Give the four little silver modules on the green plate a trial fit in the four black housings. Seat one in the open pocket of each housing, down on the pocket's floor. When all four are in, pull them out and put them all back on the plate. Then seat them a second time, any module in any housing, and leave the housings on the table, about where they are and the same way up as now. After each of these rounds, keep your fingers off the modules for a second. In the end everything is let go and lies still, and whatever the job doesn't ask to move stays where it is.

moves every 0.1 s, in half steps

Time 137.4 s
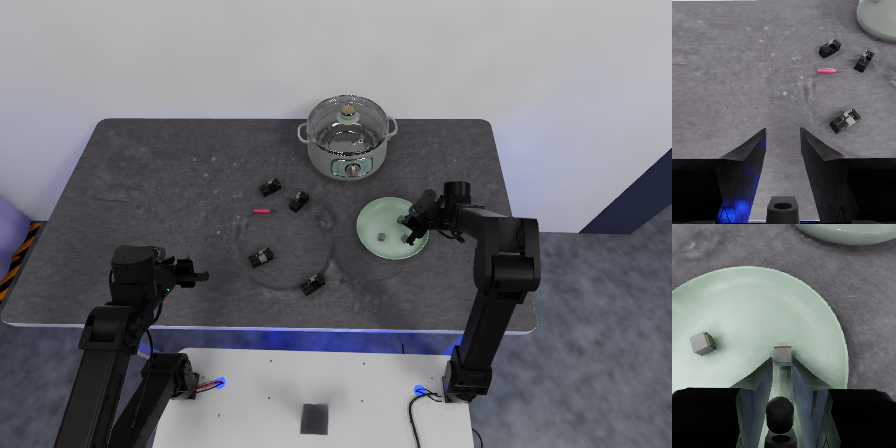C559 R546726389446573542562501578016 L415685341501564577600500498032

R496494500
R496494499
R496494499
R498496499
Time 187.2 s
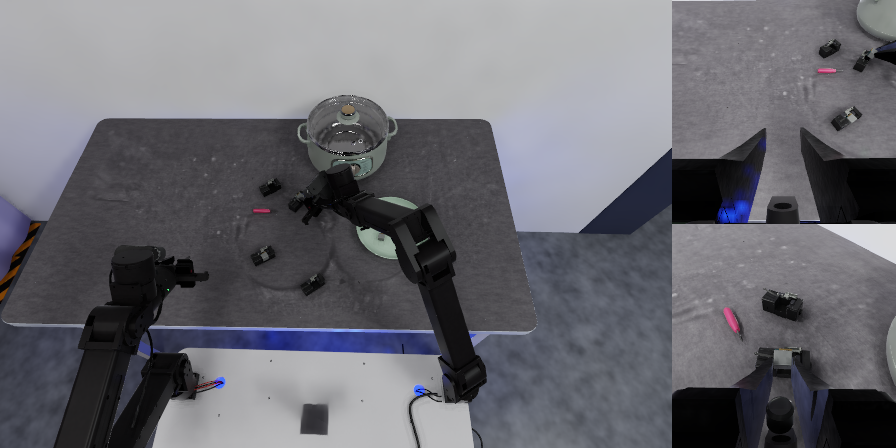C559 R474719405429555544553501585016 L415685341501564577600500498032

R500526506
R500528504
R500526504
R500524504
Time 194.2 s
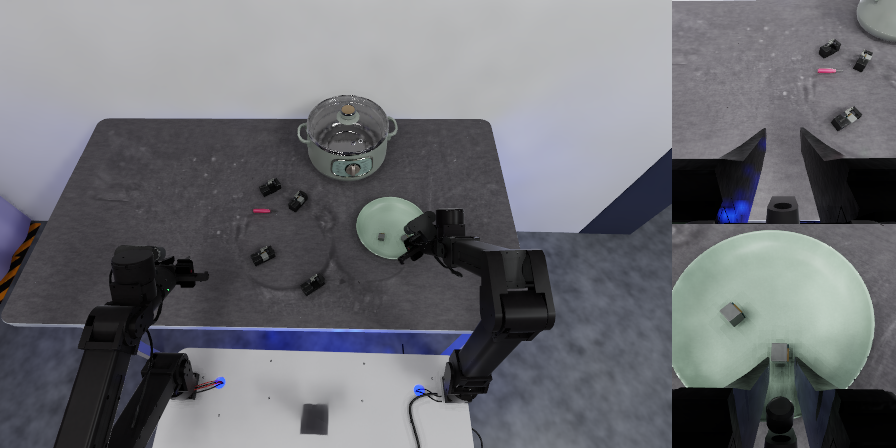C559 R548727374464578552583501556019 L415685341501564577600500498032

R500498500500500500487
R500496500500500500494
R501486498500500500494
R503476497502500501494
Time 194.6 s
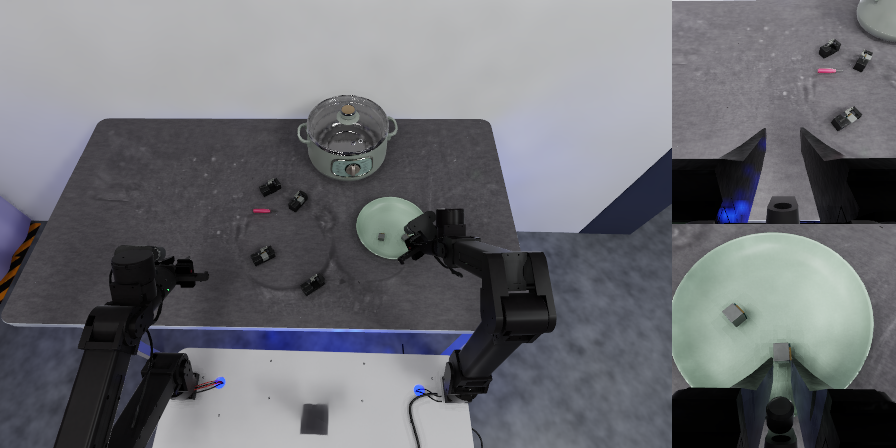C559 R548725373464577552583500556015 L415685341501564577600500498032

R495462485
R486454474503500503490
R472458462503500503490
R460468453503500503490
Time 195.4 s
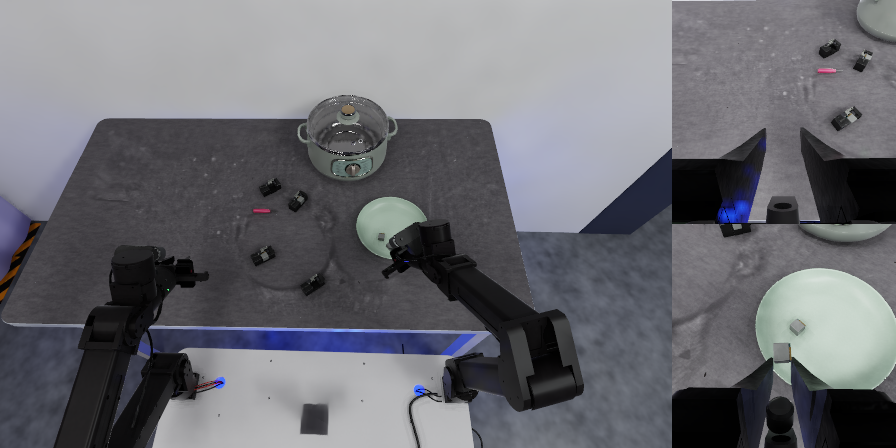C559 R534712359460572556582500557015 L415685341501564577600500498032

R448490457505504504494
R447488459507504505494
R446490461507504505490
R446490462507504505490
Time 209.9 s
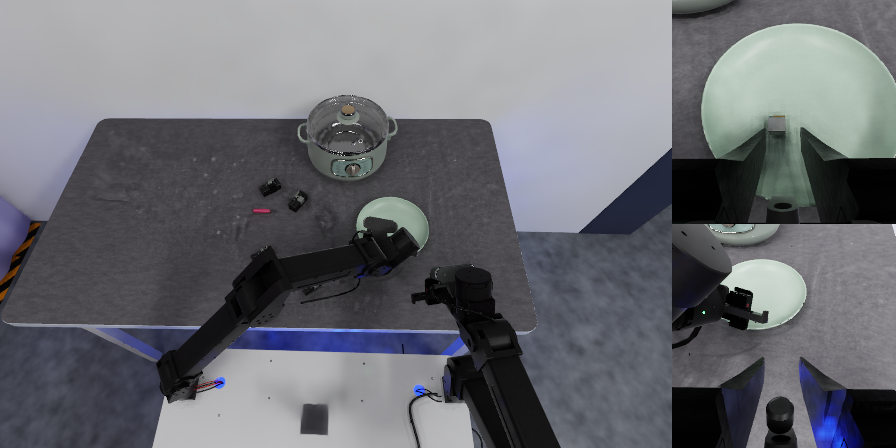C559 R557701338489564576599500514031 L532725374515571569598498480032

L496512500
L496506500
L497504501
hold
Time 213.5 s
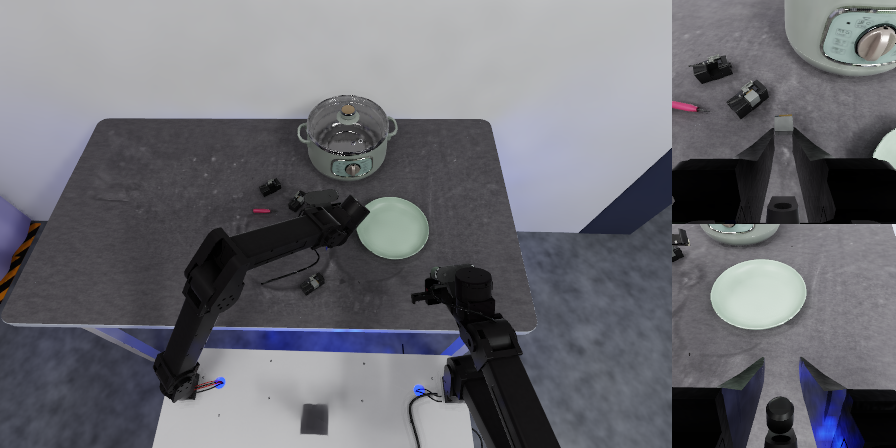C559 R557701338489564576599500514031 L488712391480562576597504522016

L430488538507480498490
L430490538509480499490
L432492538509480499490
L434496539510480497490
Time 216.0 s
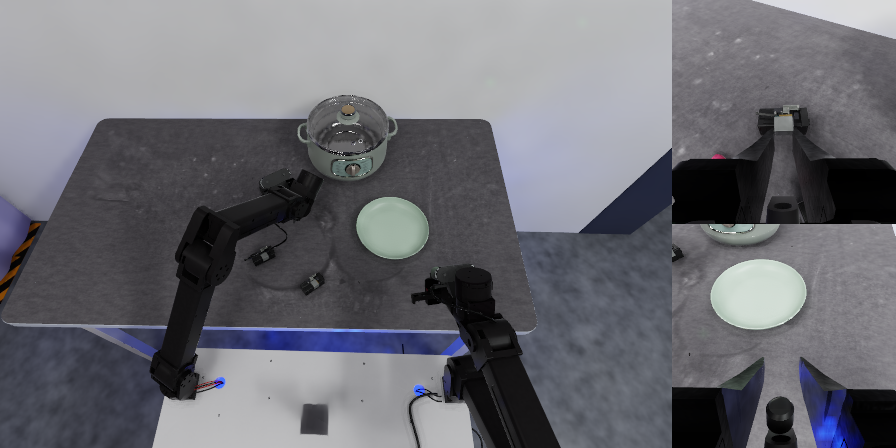C559 R557701338489564576599500514031 L455718413455555571584500554016

L491504518
L490514520
L497520514
L502516507
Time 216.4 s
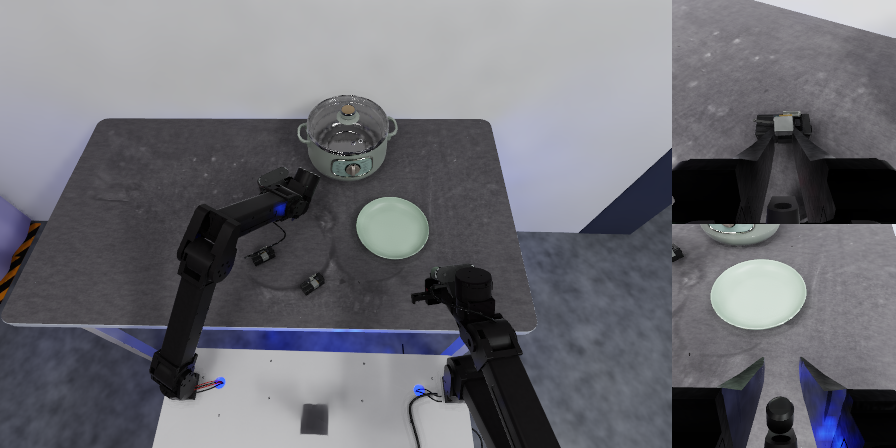C559 R557701338489564576599500514031 L453721416454554570584501554016

L502512505
L500512504
L499516504
L499516504
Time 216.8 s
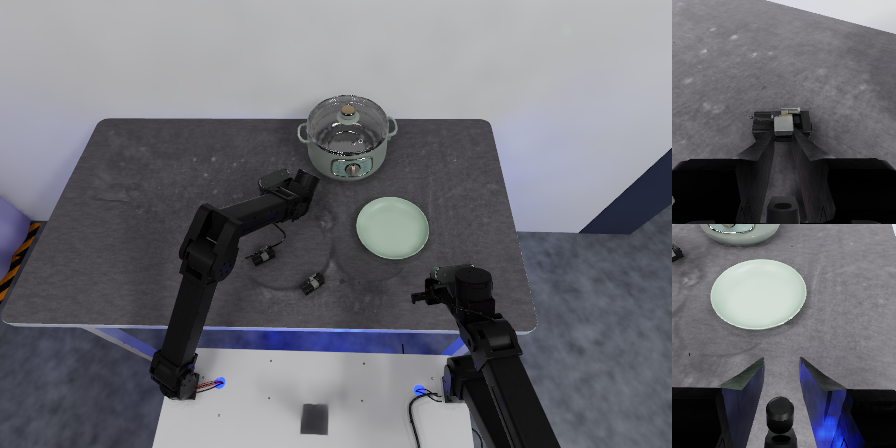C559 R557701338489564576599500514031 L453723417455554571584500554016

L499516504
L499516502
L501512503
L502506501
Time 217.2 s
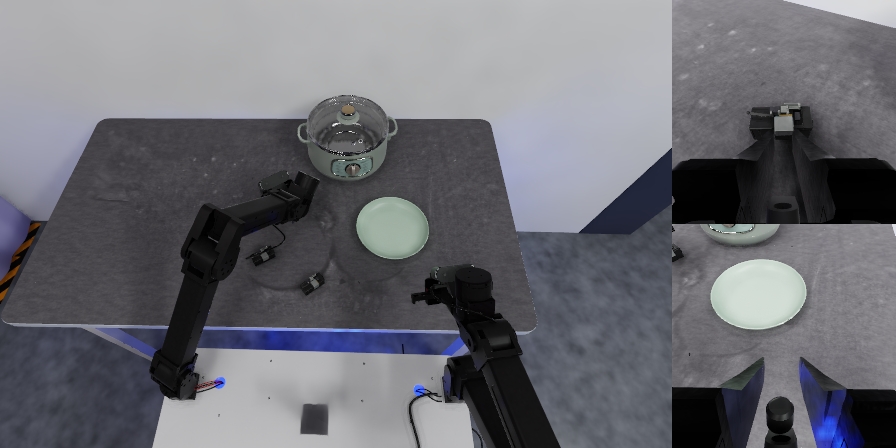C559 R557701338489564576599500514031 L453725417455554571584500554016

hold
hold
L500502500500500500517
L500502500500500500517
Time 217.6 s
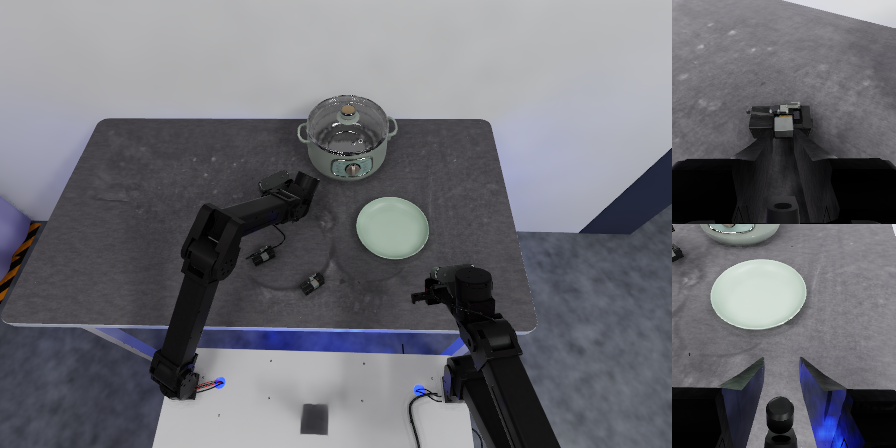C559 R557701338489564576599500514031 L453725417455554571584500554019

L500502500500500500513
hold
hold
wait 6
L503500497495502496500
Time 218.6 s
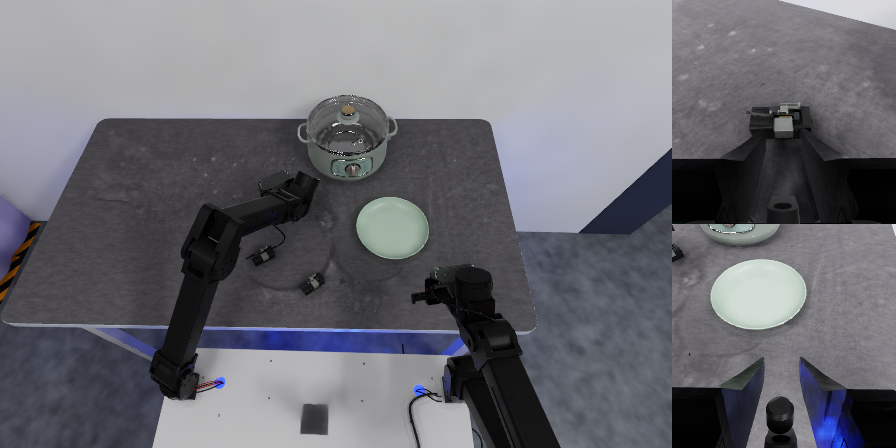C559 R557701338489564576599500514031 L453725417455554571584500554032

L505496493489502494500
L507498488483500489500
L508496484479500488500
L504494489486498491474
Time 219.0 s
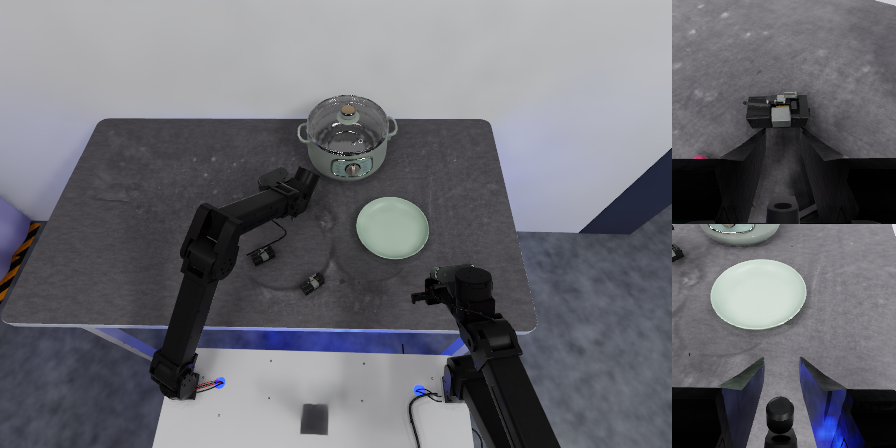C559 R557701338489564576599500514031 L455726415459564565585501552026

L500492496495498496474
L496490500501498498485
L497490501
L497488503
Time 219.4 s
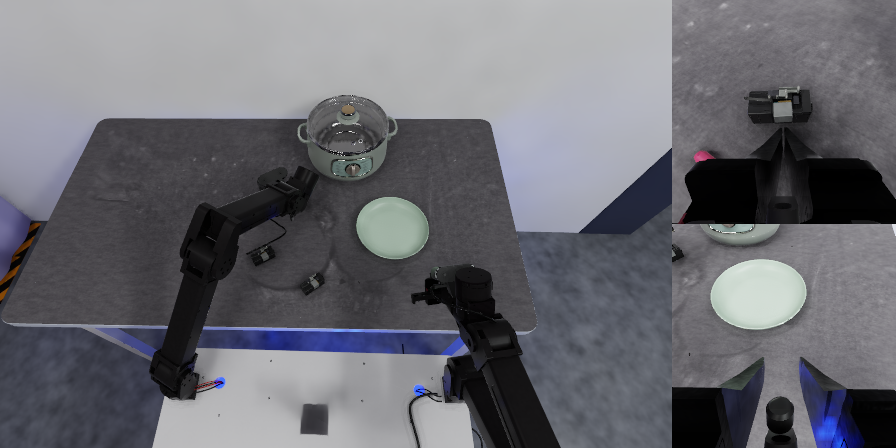C559 R557701338489564576599500514031 L454727415460566563585502552002

L499486504
L499488504
L497498503
L495508502
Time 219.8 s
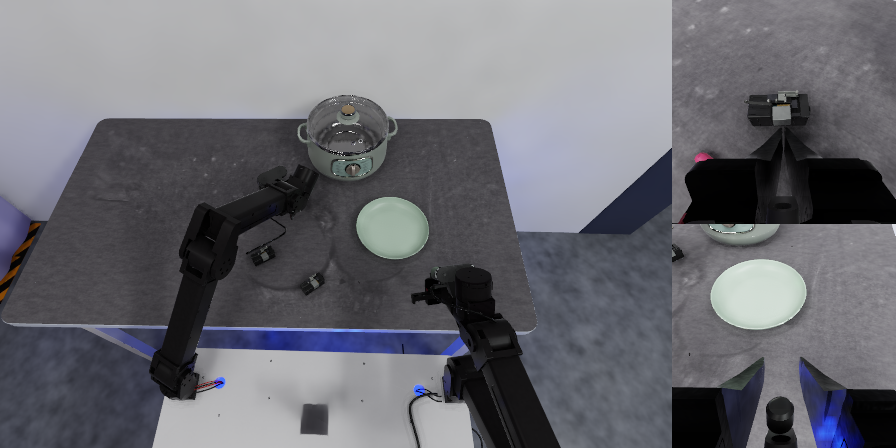C559 R557701338489564576599500514031 L454726415460566564585500553002

L495512502
L495512509
L491510512
L492508510
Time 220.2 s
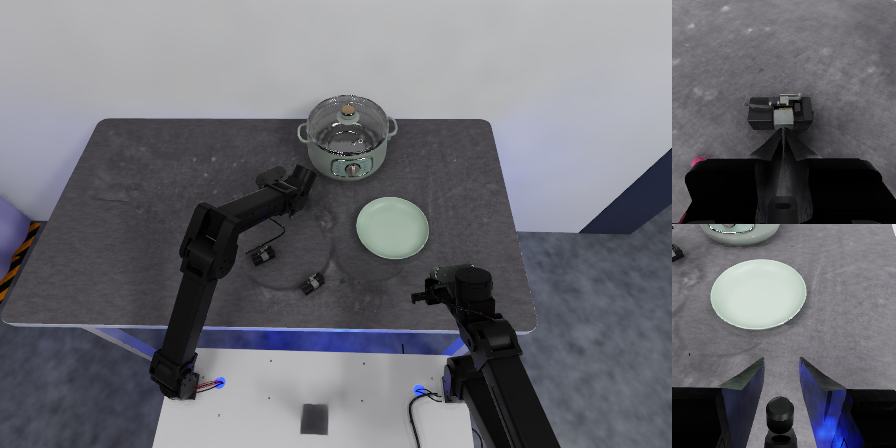C559 R557701338489564576599500514031 L453727416460566564584500554002

L498504506
L504506501
L502506501
L502506501
L503506499
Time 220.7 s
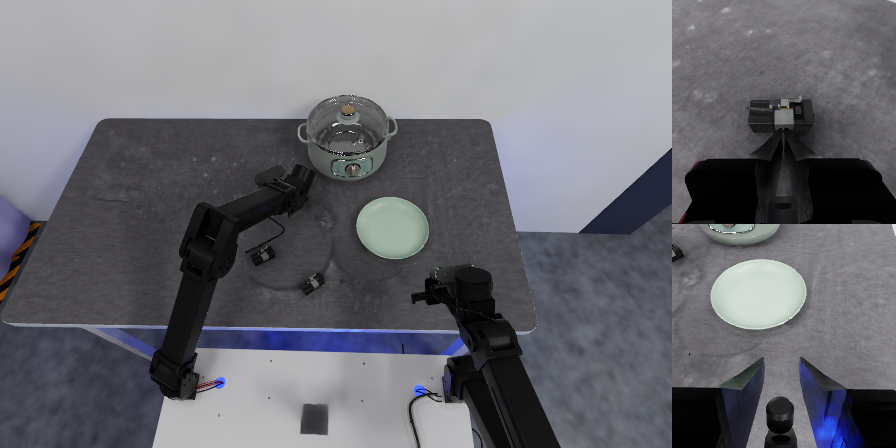C559 R557701338489564576599500514031 L453727417460565564584499554002

L503506499
hold
hold
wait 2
L505496493
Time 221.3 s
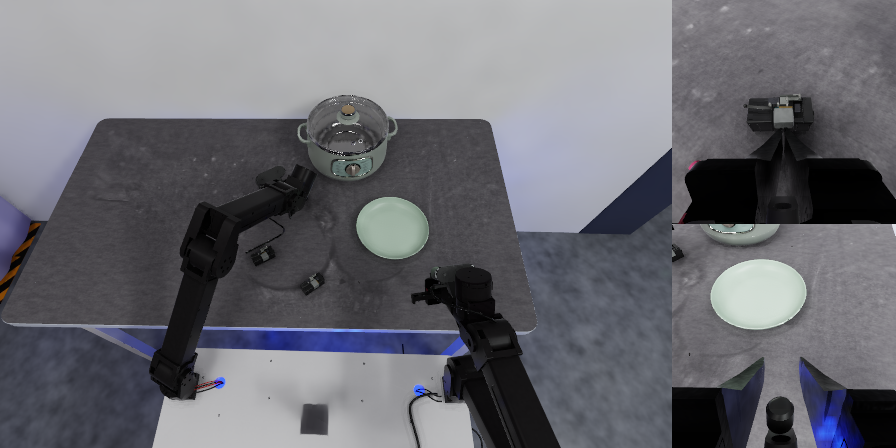C559 R557701338489564576599500514031 L453727417460566564585500553002

L509492486
L511478476
L511462472
L504448467502498501531
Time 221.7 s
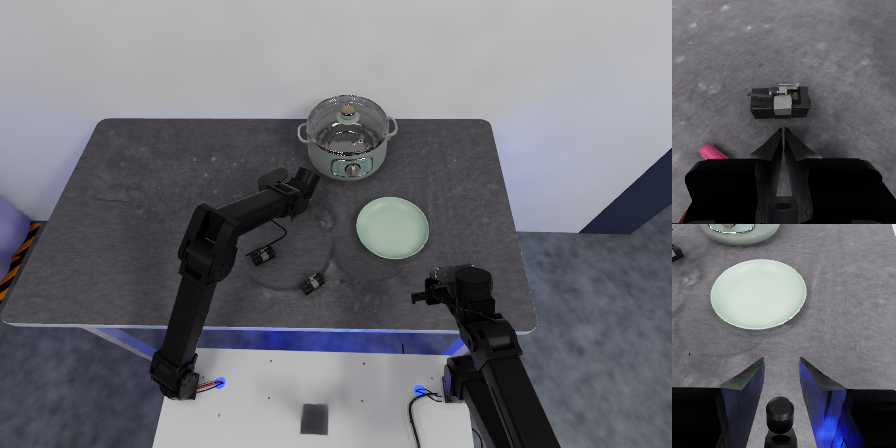C559 R557701338489564576599500514031 L456724412461566564585501552007

L496444464502496501531
L492442465502496501519
L491442467
L490460477
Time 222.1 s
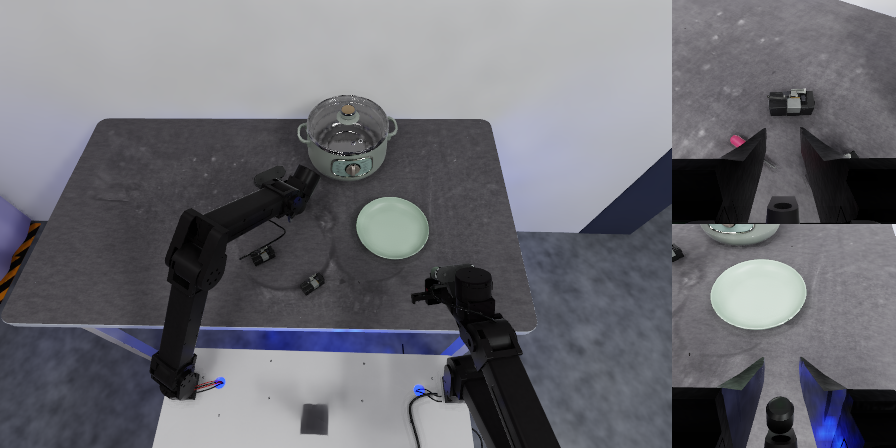C559 R557701338489564576599500514031 L455714406460566564585500553031

L489476483
L491490490
L495492496
L496490499
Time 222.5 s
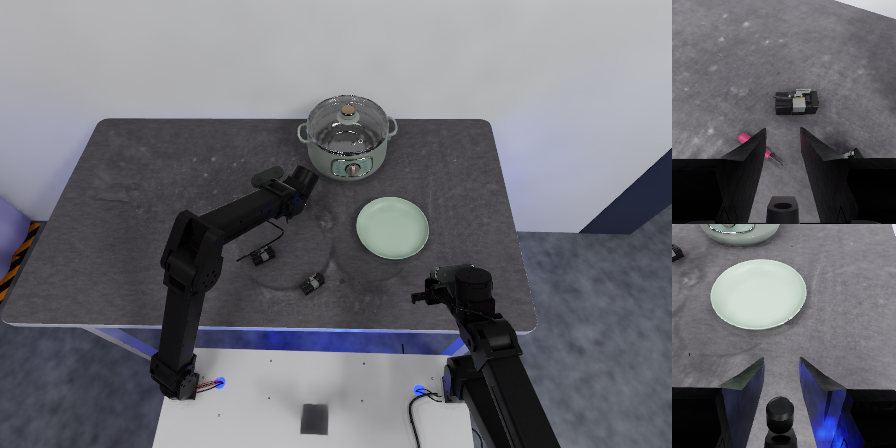C559 R557701338489564576599500514031 L454713405460566564585501553031

L496492500
L496492499
L498492499
L496492500
L498496499
hold
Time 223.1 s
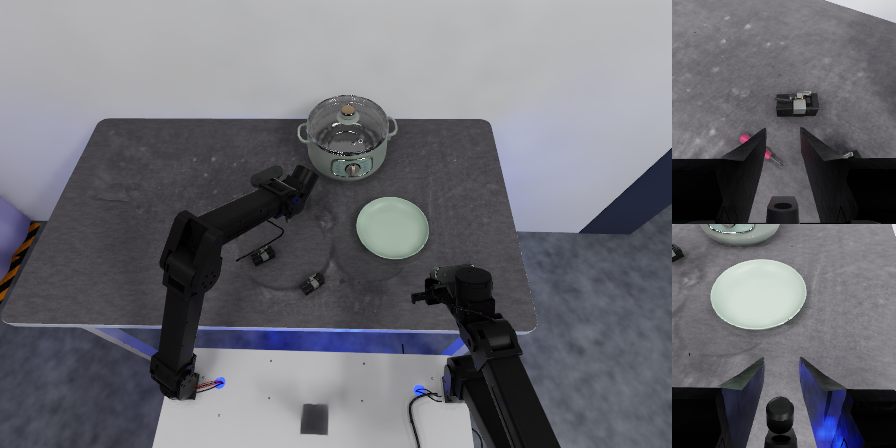C559 R557701338489564576599500514031 L454712405459565564585500553031

hold
hold
hold
hold
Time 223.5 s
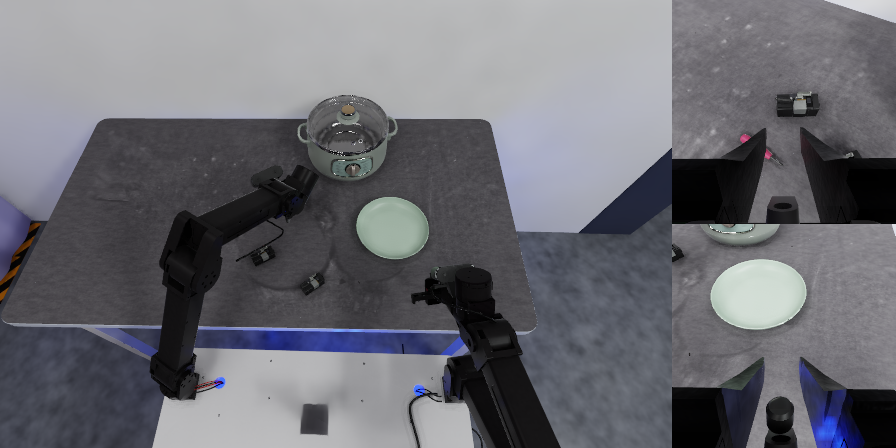C559 R557701338489564576599500514031 L454712405459565564585500553031

hold
hold
hold
hold
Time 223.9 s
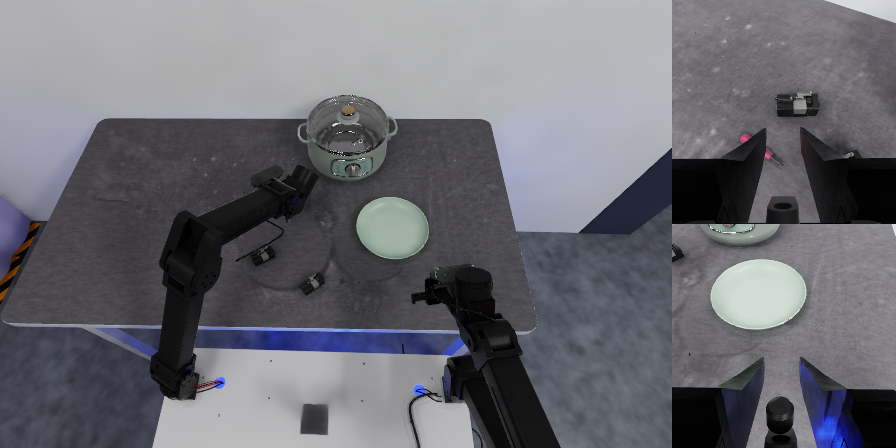C559 R557701338489564576599500514031 L454712405459565564584501553031

hold
hold
hold
hold
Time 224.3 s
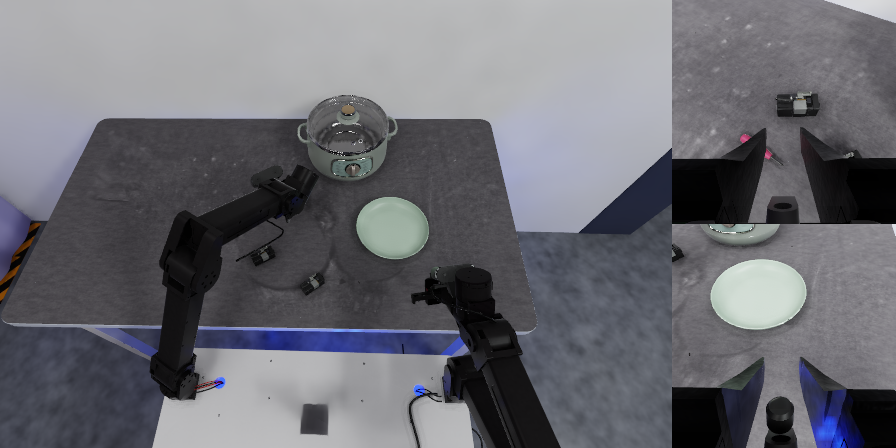C559 R557701338489564576599500514031 L454712405459565564584501553031

done
